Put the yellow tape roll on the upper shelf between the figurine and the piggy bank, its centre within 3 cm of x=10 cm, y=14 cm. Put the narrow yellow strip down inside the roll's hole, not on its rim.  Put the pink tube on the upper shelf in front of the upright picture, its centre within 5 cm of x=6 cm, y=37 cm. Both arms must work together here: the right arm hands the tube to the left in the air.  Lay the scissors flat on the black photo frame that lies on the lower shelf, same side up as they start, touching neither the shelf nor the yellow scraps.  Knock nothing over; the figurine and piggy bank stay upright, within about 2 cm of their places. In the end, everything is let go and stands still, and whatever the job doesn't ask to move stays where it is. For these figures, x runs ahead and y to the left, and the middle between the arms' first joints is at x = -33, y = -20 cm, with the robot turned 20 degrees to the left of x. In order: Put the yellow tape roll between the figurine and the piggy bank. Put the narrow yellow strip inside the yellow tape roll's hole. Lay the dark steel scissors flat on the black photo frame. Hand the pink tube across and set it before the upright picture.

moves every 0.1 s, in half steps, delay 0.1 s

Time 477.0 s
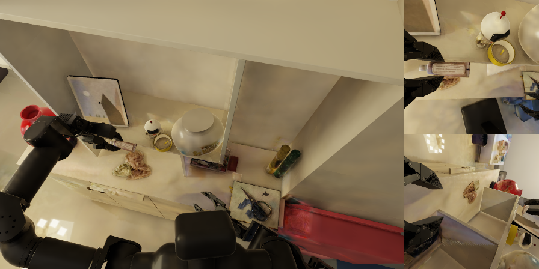C561 R497779321431536562553467578059e611740232 L410730367534593515481523405030e378667273

R512500493 L443486546496490498490e519502545
R510500497 L462494530496492498490
R510502497 L464504534496492498490
R510500495 L459504543494492498490
R510500495 L453510547494490500490
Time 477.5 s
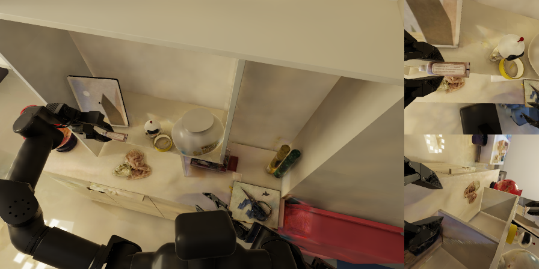C561 R499779320431536562553467578059e613738232 L400726376535592515488521403030e382667281

R508500497 L472512530496494500490
R508500497 L483522521
R510500497 L489524521496496500490
R510500497 L489526521496496500490
R508502499 L493518514
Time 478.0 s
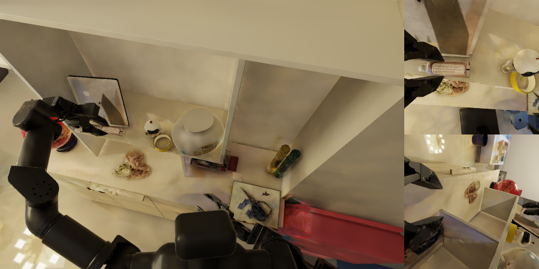C561 R500779319431536562553467578059e615736231 L394730384535592515493518402030e387670292

R506502498 L498520504
R506502498 L504518500
R506502498 L506516500
R504500498 L502516500
R504500498 L500514500
